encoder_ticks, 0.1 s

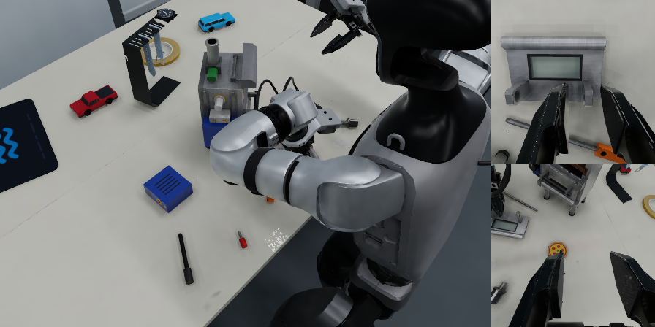R joints -20 -77 -2 10 36 5 73, 297 -237 167, 42 68 -60, 90 -36 24, 43. L joints -84 23 -80 -15 -27 66 -45, 192 -48 27, -11 -23 -97, -90 43 0, 28. Camera -78 437 711, 40 -46 -79, -75 -66 0
1817,1168,2025,2164,2459,2108,2874,43,1092,2307,1136,1879,1739,2800,1539,28

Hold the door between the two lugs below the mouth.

1817,1168,2025,2164,2459,2108,2874,44,1097,2301,1133,1880,1738,2803,1542,17
